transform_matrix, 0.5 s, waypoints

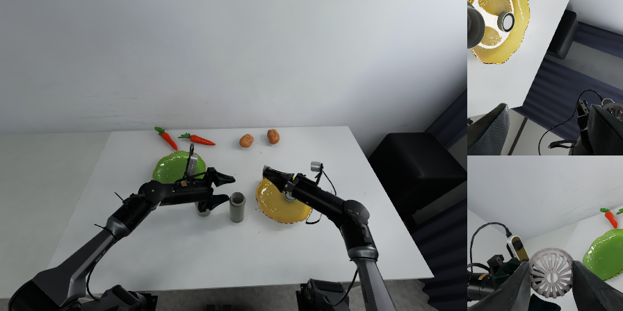R 266 -139 365, 62 79 -2, 51 -42 -75, 32. L 259 -18 303, 30 -87 -40, 39 -27 88, 61. Camera -69 -17 854, 64 -3 -77, -5 -100 0
right matrix: 0.598 0.512 0.616 0.266 -0.453 -0.418 0.787 -0.139 0.661 -0.750 -0.018 0.365; gripper: 0.032
left matrix: 0.871 0.393 0.295 0.259 0.417 -0.274 -0.867 -0.018 -0.260 0.878 -0.403 0.303; gripper: 0.061

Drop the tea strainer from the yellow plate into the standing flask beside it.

right matrix: 0.594 0.533 0.602 0.261 -0.443 -0.409 0.798 -0.136 0.671 -0.741 -0.007 0.370; gripper: 0.028
left matrix: 0.803 0.588 0.091 0.267 0.205 -0.129 -0.970 -0.049 -0.559 0.798 -0.224 0.347; gripper: 0.059
